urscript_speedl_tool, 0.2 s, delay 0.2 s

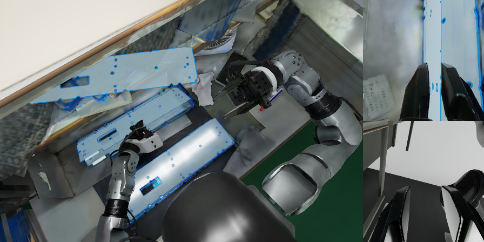R 79 350 151, -82 -7 -56, 53 25 -81, 31. L -132 651 215, 16 47 87, 32 81 -49, 12. Camera 718, 0 94 33, 100 0 0

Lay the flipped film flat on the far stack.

speedl(in_tool([0.000, 0.000, 0.000, 0.00, 0.00, 0.00]), a=5) # right
rq_move(157) # right
speedl(in_tool([-0.006, 0.056, 0.010, -0.42, 0.01, -0.33]), a=5) # left
rq_move(174) # left
